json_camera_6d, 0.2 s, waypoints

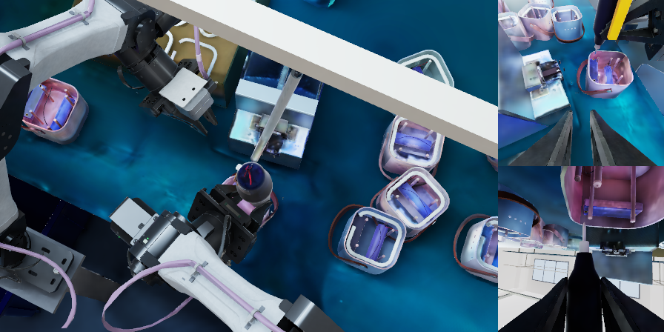R 11 49 970, 61 -43 67, -73 -63 25, 32. L -67 -66 1012, 61 66 43, -64 73 -22, 17. Camera 1090, 0 -25 -97
{"right": {"position": [0.011, 0.049, 0.970], "rotation": [-0.310, 0.642, 0.701, -0.732, -0.632, 0.254], "gripper": 0.032}, "left": {"position": [-0.067, -0.066, 1.012], "rotation": [0.459, 0.140, -0.877, -0.643, 0.734, -0.219], "gripper": 0.017}}

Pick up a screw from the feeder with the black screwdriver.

{"right": {"position": [0.011, 0.048, 0.968], "rotation": [-0.316, 0.636, 0.704, -0.729, -0.637, 0.249], "gripper": 0.000}, "left": {"position": [-0.067, -0.065, 1.012], "rotation": [0.457, 0.138, -0.879, -0.643, 0.734, -0.219], "gripper": 0.018}}
